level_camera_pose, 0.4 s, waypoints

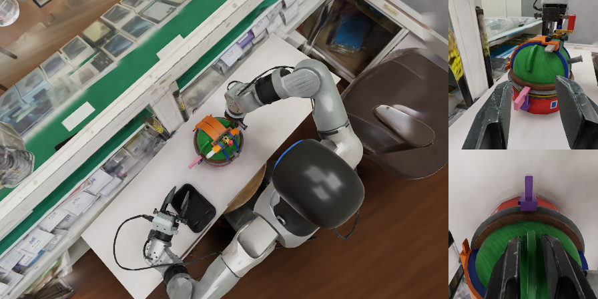R 31 797 289, -2 100 0, 69 1 -72, 16. L -123 762 66, 35 -5 93, 94 0 -35, 33. Camera 919, 0 97 24, 100 0 0
R508699322498600500569501428016 L469690267535495593594500465033

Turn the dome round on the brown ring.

R508699323498600500568501427008 L469690267535494593594500465032
